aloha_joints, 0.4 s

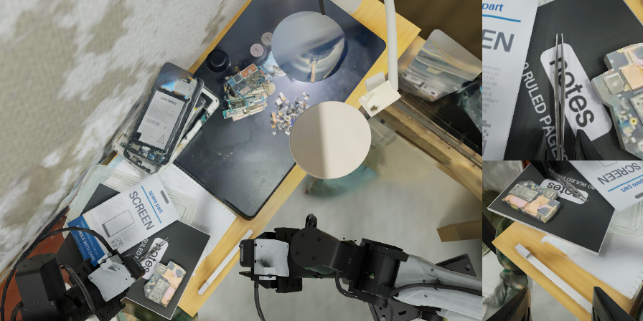R joints 54 70 25 9 -15 -10, 161 -14 95, 24 78 -58, 95 -30 -1, 42. L joints -6 68 26 -26 34 57, 210 194 47, 25 -60 -76, -93 -36 -2, 21. Camera 178 -8 960, 17 -6 -98, -31 -95 0
[-0.102, 1.187, 0.445, -0.451, 0.602, 0.991, 0.22, 0.940, 1.229, 0.432, 0.153, -0.268, -0.181, 0.43]

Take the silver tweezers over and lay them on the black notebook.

[-0.100, 1.151, 0.492, -0.525, 0.602, 0.993, 0.24, 0.940, 1.229, 0.432, 0.153, -0.268, -0.181, 0.43]
